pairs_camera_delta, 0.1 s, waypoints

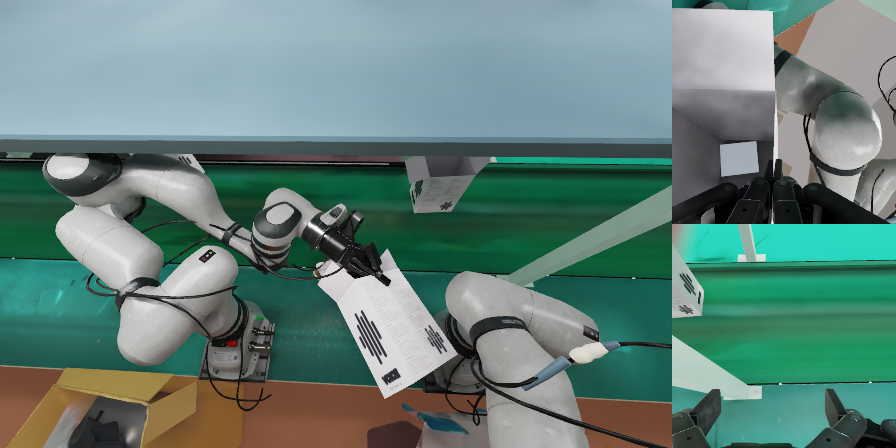R 707 42 509, 8 -5 100, 100 4 -8, 89. L 116 137 626, 78 59 -21, 36 -70 -61, 3. Camera 901, -4 -47 -88

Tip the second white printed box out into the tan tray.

L: position x=+6 y=+7 z=-7 rotation rx=-6.8 ry=-3.8 rz=+1.6 grip=-2
